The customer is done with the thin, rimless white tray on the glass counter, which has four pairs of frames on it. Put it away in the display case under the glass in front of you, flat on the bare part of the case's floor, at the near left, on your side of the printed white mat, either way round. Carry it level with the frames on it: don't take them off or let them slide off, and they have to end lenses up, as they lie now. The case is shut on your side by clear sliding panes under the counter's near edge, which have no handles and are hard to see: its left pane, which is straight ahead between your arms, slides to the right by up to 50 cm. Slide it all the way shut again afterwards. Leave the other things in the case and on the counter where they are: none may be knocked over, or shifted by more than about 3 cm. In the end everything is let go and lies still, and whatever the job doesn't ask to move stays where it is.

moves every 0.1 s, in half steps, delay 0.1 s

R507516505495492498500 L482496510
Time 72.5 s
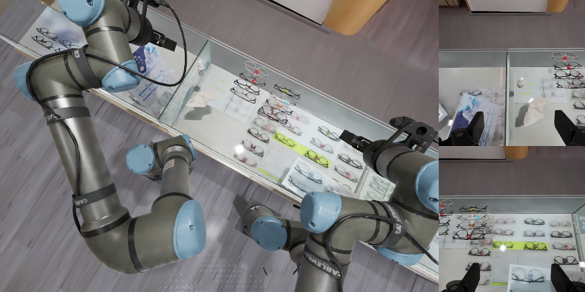C581 R601651278521588542588502452088 L453651361523588542588499453087

R514534509489482497500 L466492521497500504500
R528568514480464497487 L431482540497500506500
R538590516477454499487 L410478548495500507500
R552618513475442500476 L382474555495500507500
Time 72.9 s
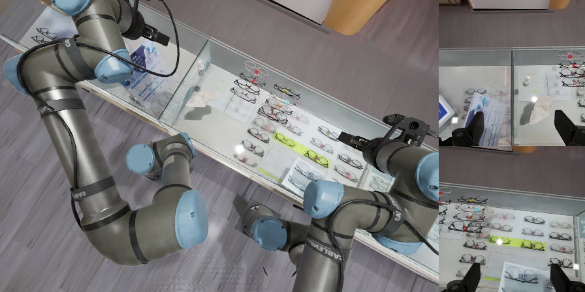C581 R605661280515592536595496470074 L443649366520589540588501453087

R556630506477436503488 L372474553494500506500
R561636495483432507477 L360476548494500506500
R560638488487430509488 L358478540493500504500
R559636475495432512478 L355480531493502504500
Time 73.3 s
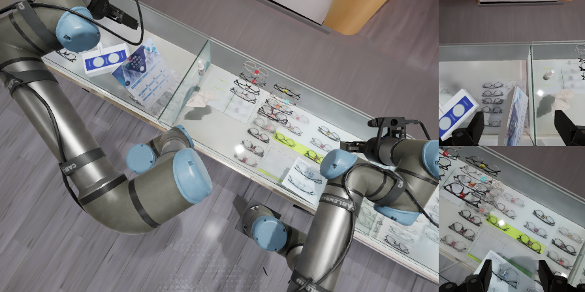C581 R616685279499596528599498512051 L418645375517592536588502453087

R555636468500434513488 L354482524493502504500
R553634455509438516477 L353486514
R548634449513438516488 L352488505496500500500
R543630440524440514477 L351490494
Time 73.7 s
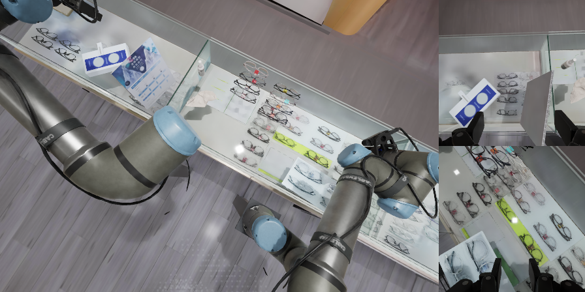C581 R626710272479594526586505551027 L391642378516593533588502452087

R537630434530442513488 L351490489496500500500
R531620431535448511479 L363492483
R523610433536454508490 L375494479496502500500
R514580447531466503486 L404498479
